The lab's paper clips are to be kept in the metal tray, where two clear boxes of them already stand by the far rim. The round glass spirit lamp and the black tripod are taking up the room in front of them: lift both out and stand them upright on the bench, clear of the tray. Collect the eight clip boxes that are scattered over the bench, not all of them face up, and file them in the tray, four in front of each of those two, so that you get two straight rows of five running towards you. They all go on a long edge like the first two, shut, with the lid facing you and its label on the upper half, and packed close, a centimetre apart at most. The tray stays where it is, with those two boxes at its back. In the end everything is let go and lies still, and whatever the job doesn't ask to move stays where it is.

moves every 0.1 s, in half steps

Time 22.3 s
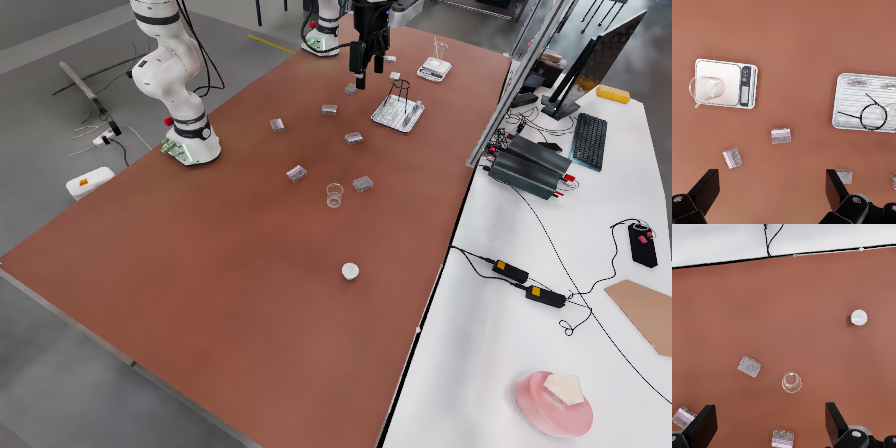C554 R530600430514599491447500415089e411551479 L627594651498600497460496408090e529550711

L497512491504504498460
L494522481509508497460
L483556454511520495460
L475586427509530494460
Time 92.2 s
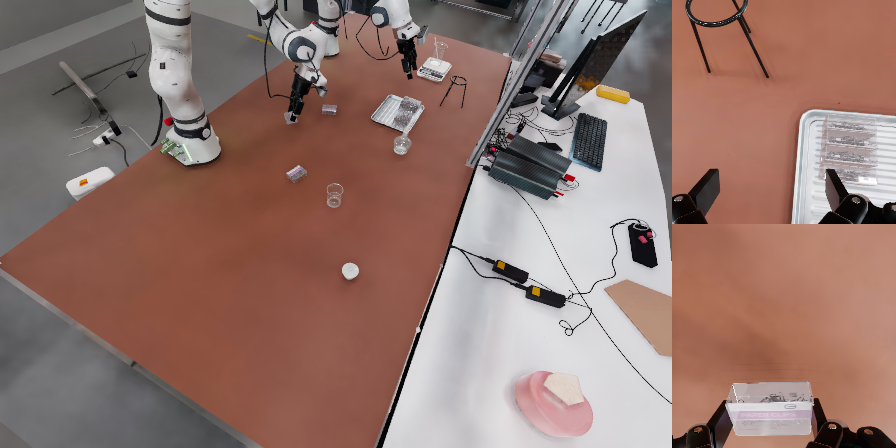C554 R470704542471594480521486403067e422557505 L611684612543589486462503407089e509560679

R673472545478540446490 L448440651510506563500
R679486547482540444490 L445444641507510561500
R682498549485540444490 L443448633507516558500e622454758
R684504550485540444490 L443454626505516557500e614478748
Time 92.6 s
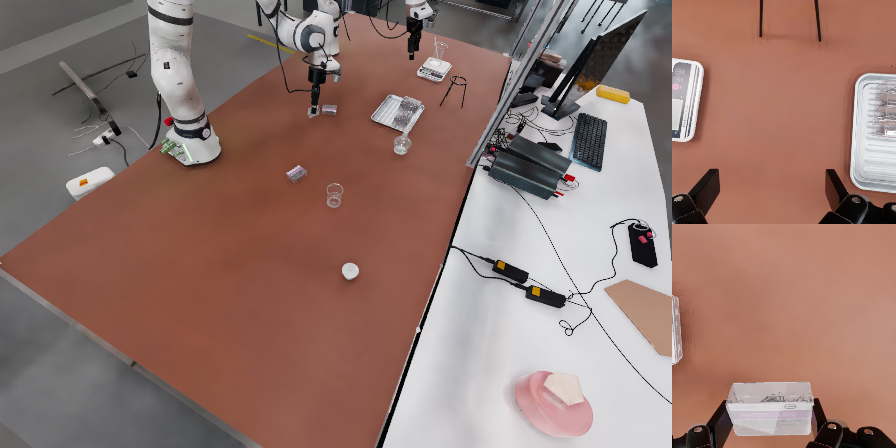C554 R496699548496597475495475403067e424560509 L612674637522598497460506409089e519550705

R685506552486538442490 L449454606503516548500
R690504552487536440490 L460446587503516538500
R691502553490532437490 L463454554502516528500
R694502553489530434490 L463468533503516521500
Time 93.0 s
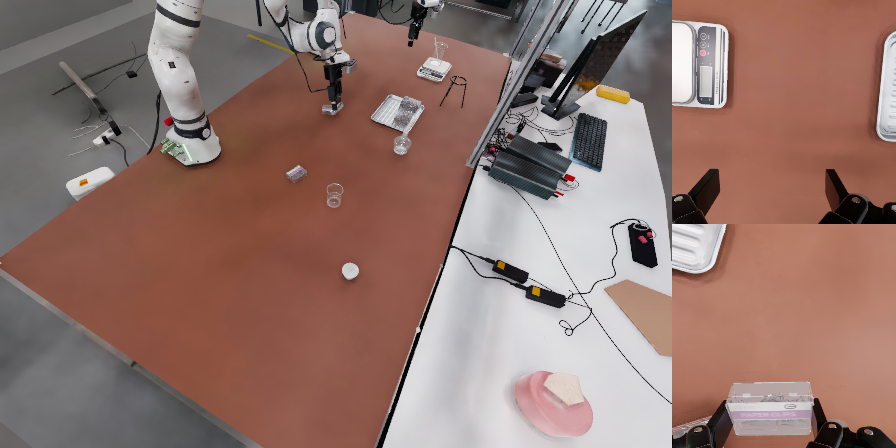C554 R521698554521592468470475408067e430567517 L611667653505600500456502410089e528549726

R694502553489524432490 L466484511500512514500
R697502552490520430490 L467496499500510510500
R701506553490514426490 L470502494499508509500
R705510551490510423490 L470504494500508507500
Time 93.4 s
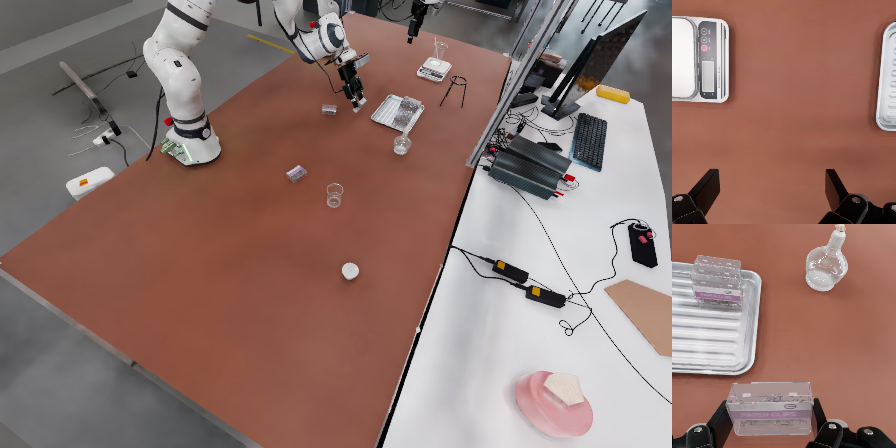C554 R548696561549578460453485413067e436579528 L610665654503600501454502411089e529550730

R695520544491502428490 L472504495500508507500
R684528539492498437490 L475504495500508507500
R652536529494496452490 L477504494498506506500
R625538520496496463490 L483502493497504505500
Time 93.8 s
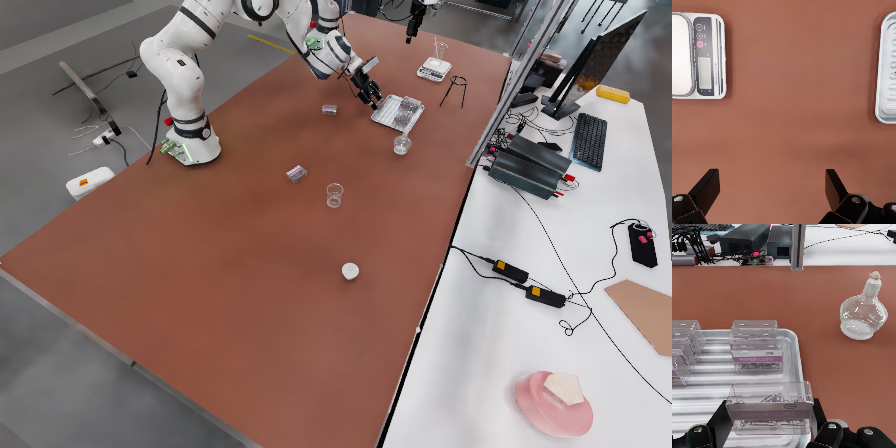C554 R570700564569559457449497414067e441596537 L608665654501600501452502412089e529550730

R587532514497496476490 L486504495
R562522508497496486490 L491504496
R540512508498496492490 L494504498
R530502506499498494490 L499504502
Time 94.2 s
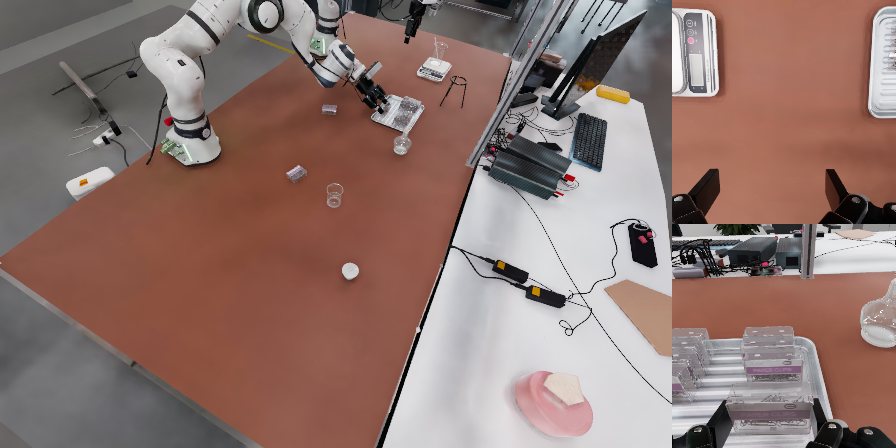C554 R577703566573554458450500413067e443605539 L606665653500600500451500413089e529550732

R522498503
R520500499 L504502501
R517502497 L504502501
R515504496
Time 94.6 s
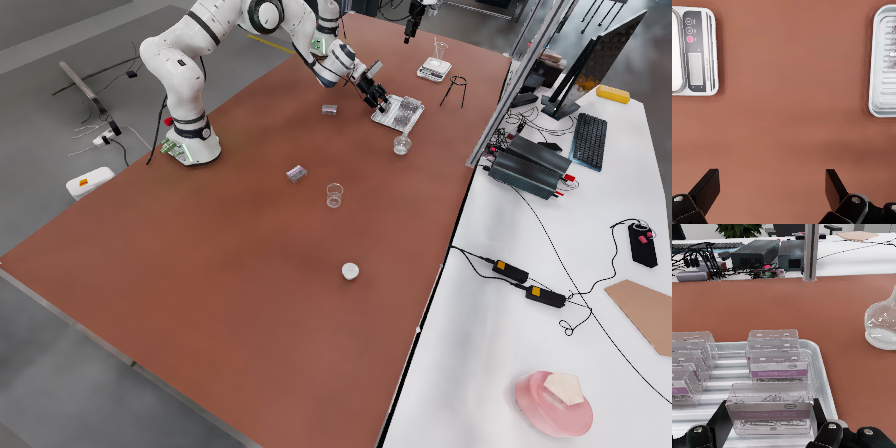C554 R578703566574553458451500413067e444606539 L606666653499600500451499413089e530550732

R515504496 L504500498
R511504495 L504500498
R507502497 L504500498
L504500501
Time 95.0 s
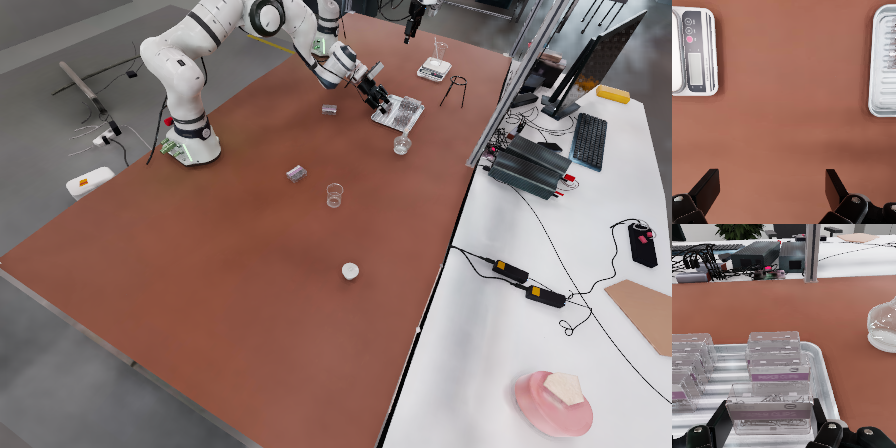C554 R579704566574552458451500413067e444607539 L606666653499600500451500413089e530550732

L504500501
L504500501
L506500499
L504500498
L504500498
L504500498
hold
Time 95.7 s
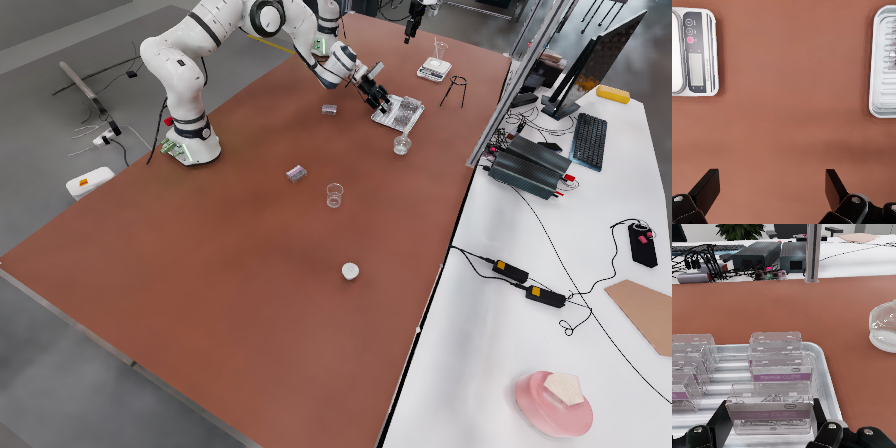C554 R580703566574552459451501413067e445608539 L606666653500600500451500413089e530550732

hold
R498498496
R498498496
R498498496
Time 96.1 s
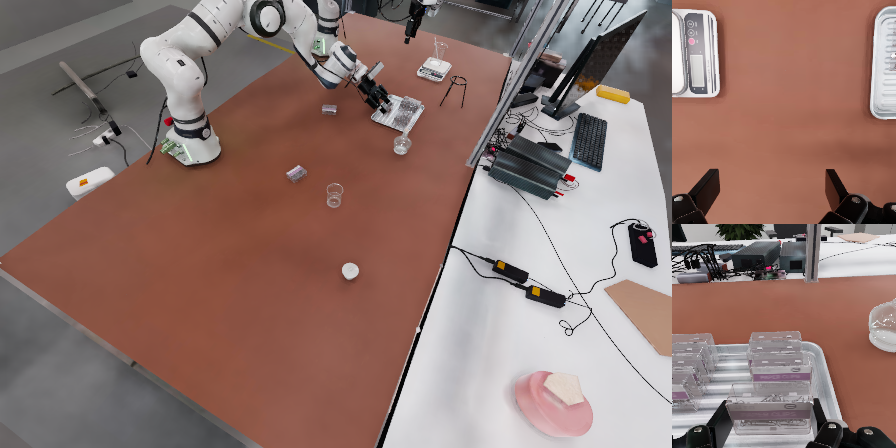C554 R580704566574552458451501413067e445608539 L606666653500600500451500413089e530550731

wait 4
R505502496
R510506492
R522514486
R534520482
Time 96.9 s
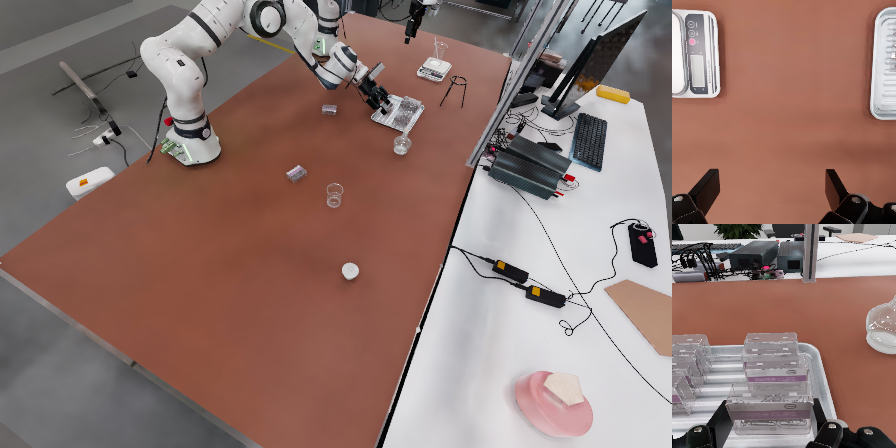C554 R580704564574553457450500413067e445608538 L607666653500600500451500413089e530550731

R540526484
R545530487
R538530497
R531528504
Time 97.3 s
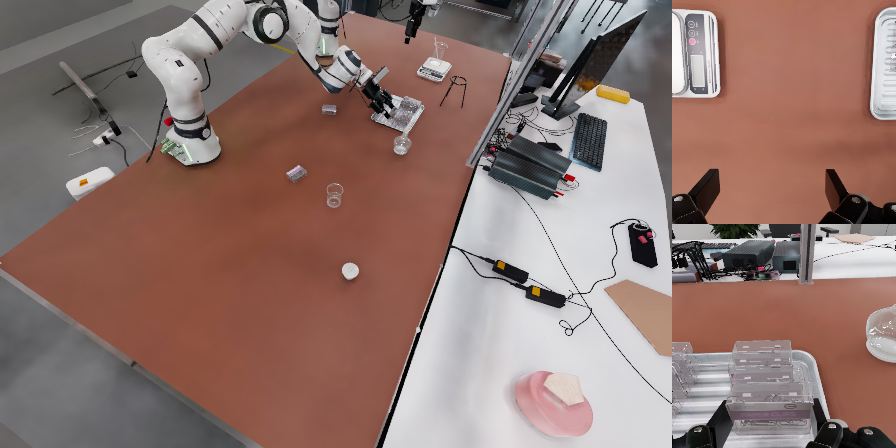C554 R585706560573552456449499414067e448611536 L607666653500600500451500413089e530550731

R523522513
R516516516
R513514516
R511512515
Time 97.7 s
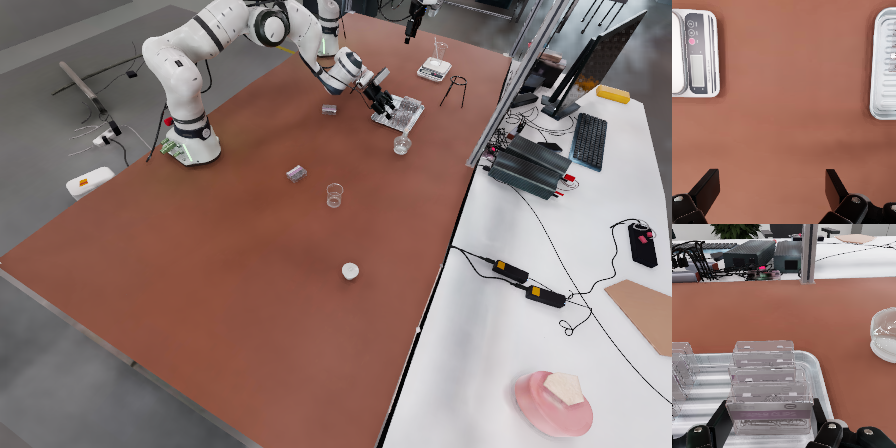C554 R586707560574552457450499414067e449613536 L606666653500600500451500413089e530550731

R510514514
R509514511
R508514510502496501522
R507512507502498501522
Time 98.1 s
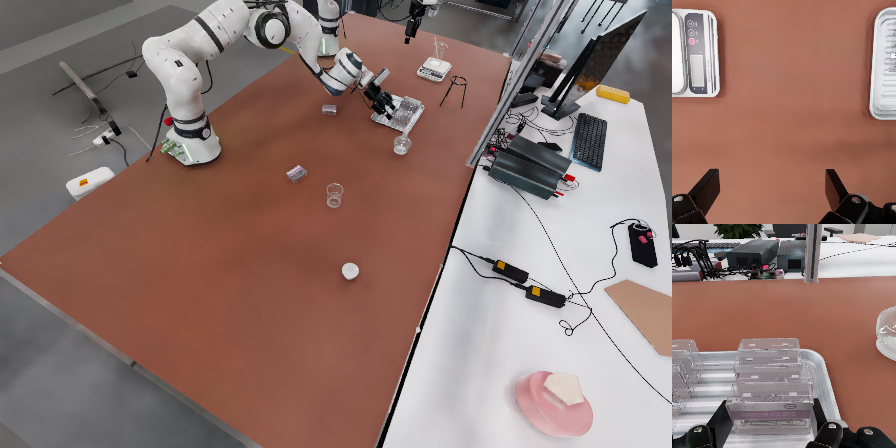C554 R586708561574552458451499413070e449615536 L606666653500600500451500413089e530550731

R494498501502498501522
R483486496500500500516
R479464495500500500507
R475446497
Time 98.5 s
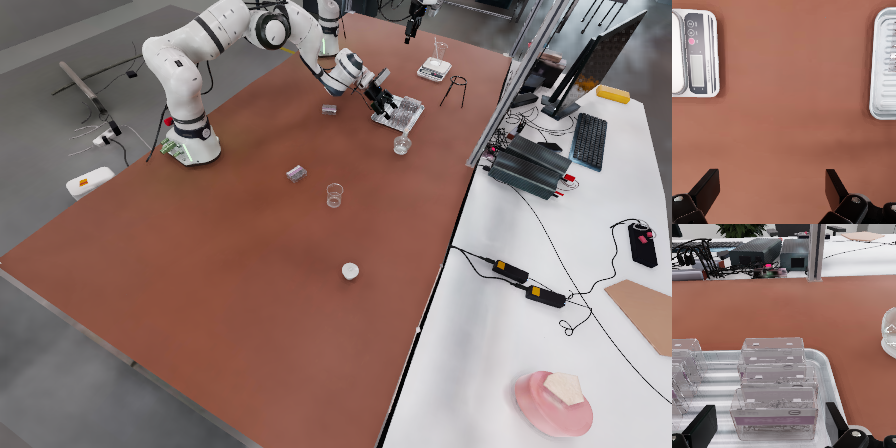C554 R587707562575552459452500412089e449615536 L606666653500600500451500413089e530550731

R459432489493496507500
R441426479483492515500
R416438450461476532500
R392450424442464545500
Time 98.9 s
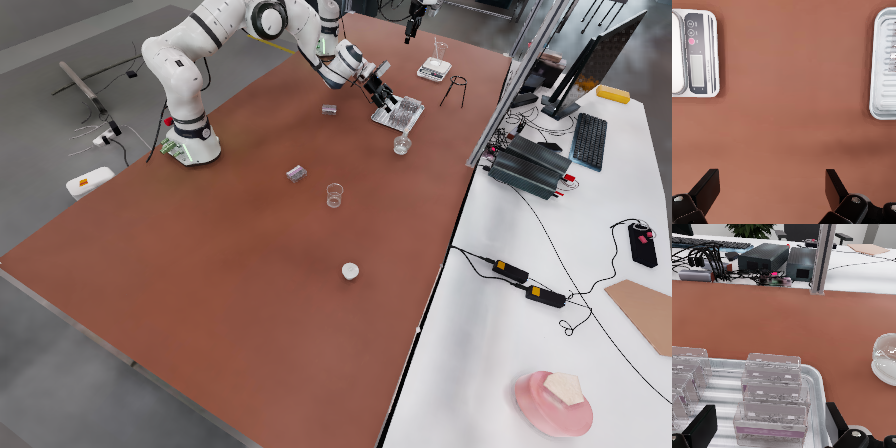C554 R585700561574553459456492411089e447608536 L606666653500600500451500413089e530550731

R366470401432452557500 L487504491507506500500
R345484387425446563500 L476508481516512499500
R329494381426442566500 L442522453537528496500
R321498380429440568500 L415534432554542491500
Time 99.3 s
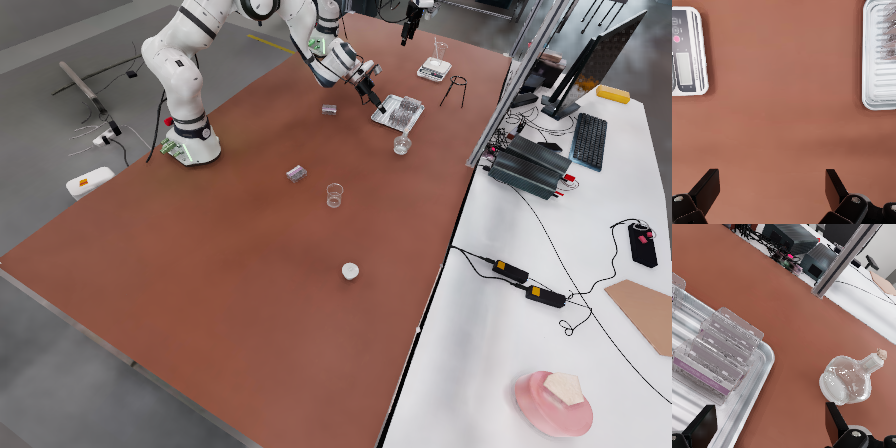C554 R573698548569557456486450414089e443592532 L602667650499600503447502415089e529550729

R318496380432438567500 L399544414566550489500
R318494380436436565500 L401548408569554484500
R319492381440434566500 L405552408566552485500e358552250
R319494381444432564500 L410556412561548489500
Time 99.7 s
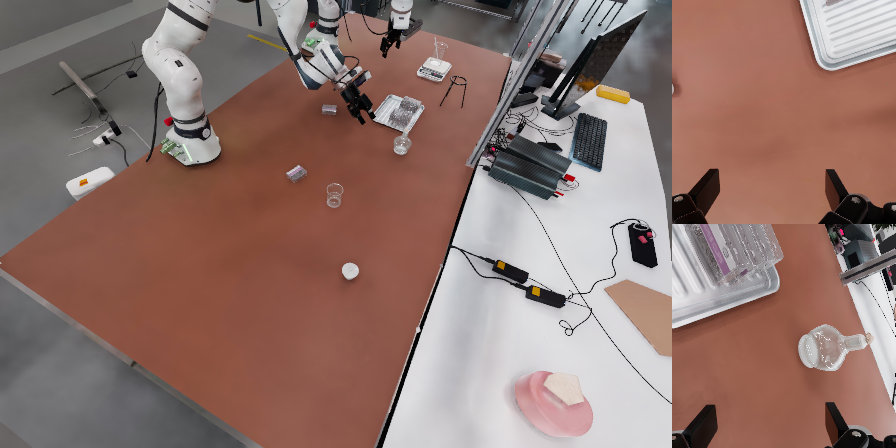C554 R552700530563564456536426444089e436576524 L579673631507595529427525437089e513551697

R321492383447432563500 L412558413553542497500
R321492383448432562500 L413558414543538505500
R320492387452432559500 L413556411535534512500
R321494390455432559500 L410554409530532516500
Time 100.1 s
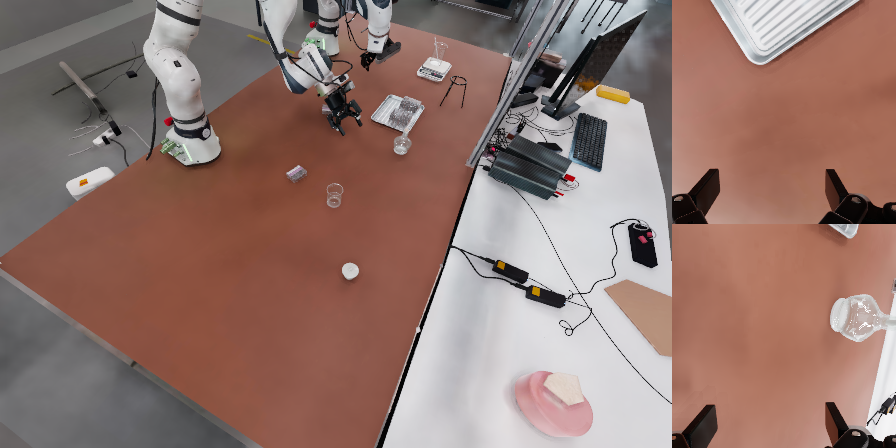C554 R534701514557570457571432483089e429566515 L561681615514589544416534458089e499562676

R323494391459432557500 L406556404525530520500e482586398
R323494394462432556500 L404558403524530521500e491590404
R323494394466432554500 L401562401522528525500
R324494396469434552500 L401564401519528525500
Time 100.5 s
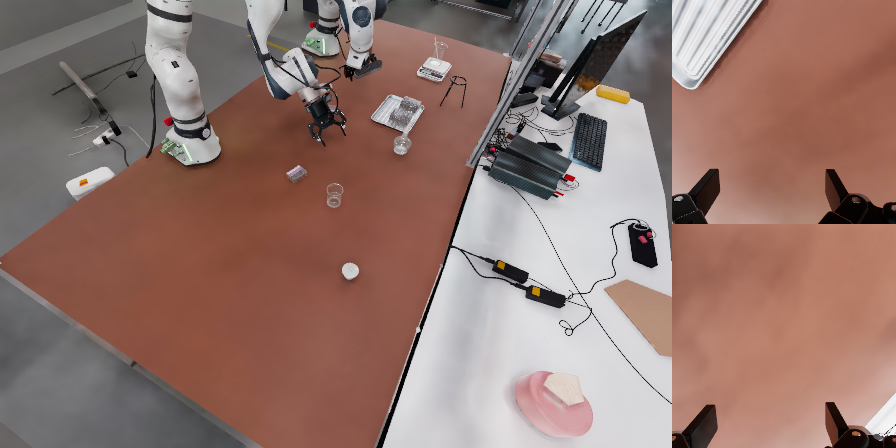C554 R518702499551575458586452519089e423559507 L545686601514587548409530472089e496570666

R323494401473436550500 L399568400517528528500
R324496404477438547500 L397572398514528529500
R323496408481440545500 L396574397513530531500
R325498412485444543500 L397576396512530532500
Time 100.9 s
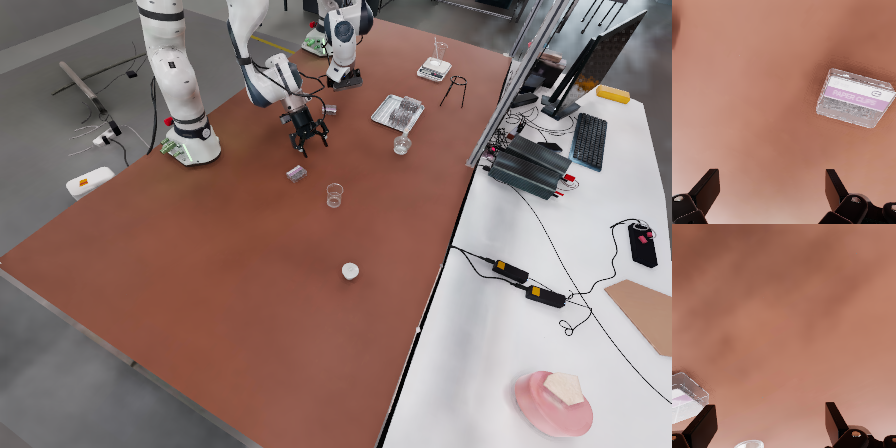C554 R499703482544580460584480551089e415553496 L526692585510587549403518486089e493583656

R338498425491452538500 L410574405509530533500e536634426
R352498440496458531500 L423572414506528531500e541634433
R380496466500470522500 L452562438506520523500
R401496488504478515500 L473550458506514519500
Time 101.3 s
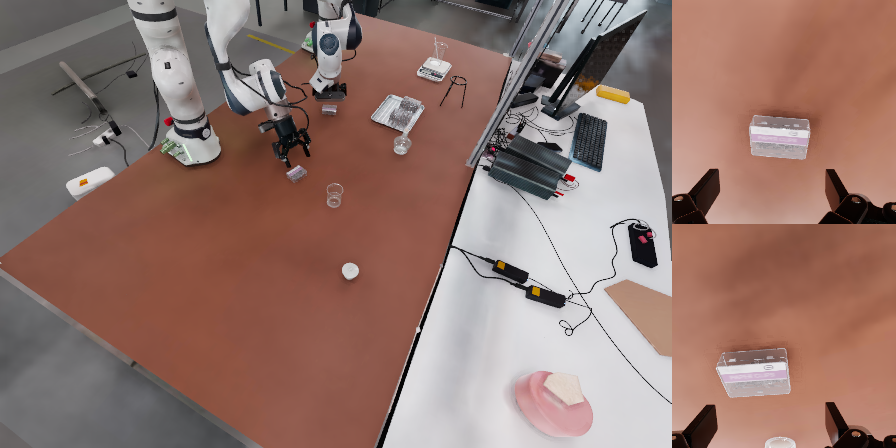C554 R481703466536585462572500569089e407549486 L509699569505588547400505501089e495598648

R427498511506486509500 L494540481507508515500
R444500522507490505500 L505534496508506510500
R452500528506494502500 L511530505509502508500
R456502528507496500500 L511528512509502508500
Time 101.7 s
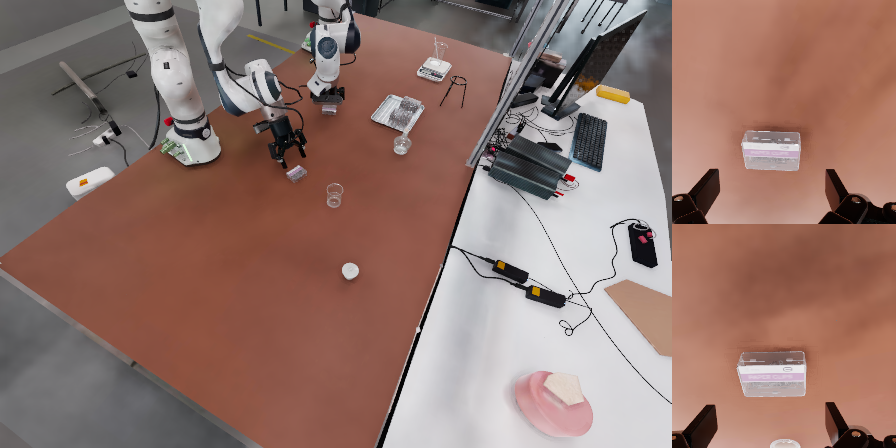C554 R479703465536586462570502572089e404548484 L508700566505588547400503504089e497603646

R458502527507496500500 L511528515509502508500
R458502527507496500500 L510528517507500507500
R463500523507498500500 L511526515507500505500
R472500517506502499500 L508520510505500503500
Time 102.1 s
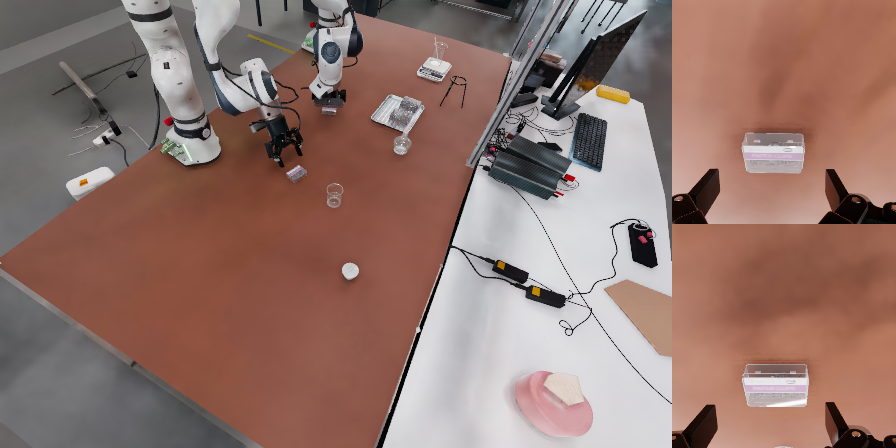C554 R475703467536586464568502574089e402548484 L509703567503587549400501504089e498605645

R483498510 L502508504
R495500504
R501500498 L497494498
R503502495 L497494498
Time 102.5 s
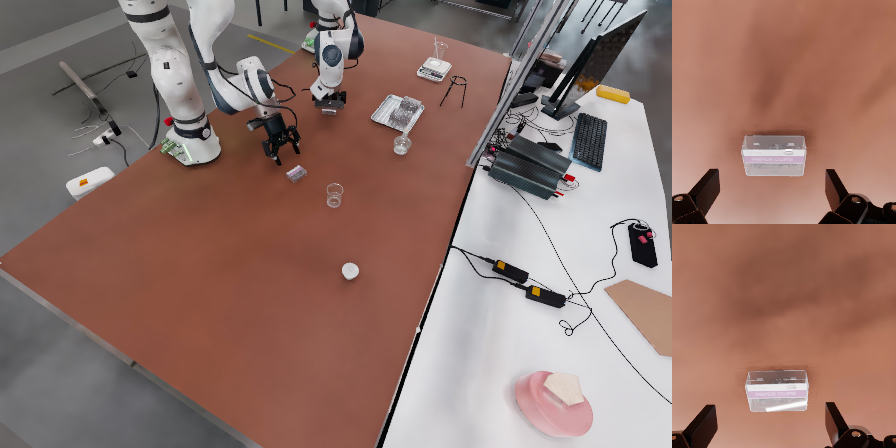C554 R473703469536587466568500573089e399547482 L509704568502587550400499504089e499606645

R503504495
R503504495
R503504495
R503504495
R503504495
R503504495
R504504498
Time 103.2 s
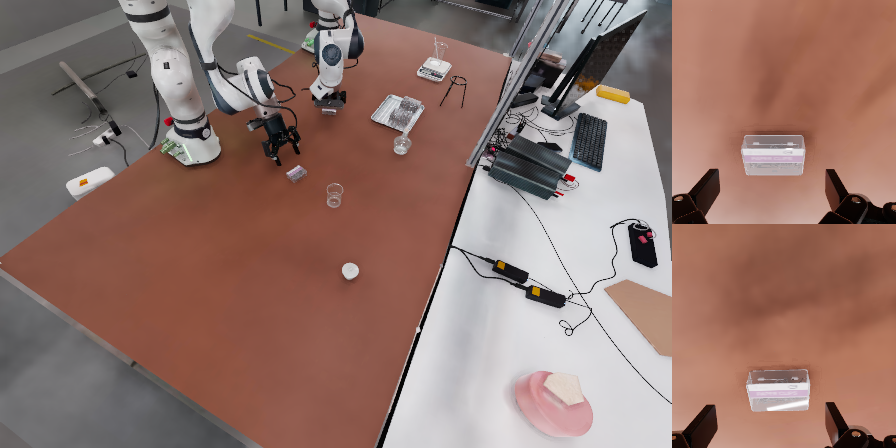C554 R473703468536587466569500573089e399548482 L509704567502587550400499504089e499606645

R504502498
R504502501
hold
hold
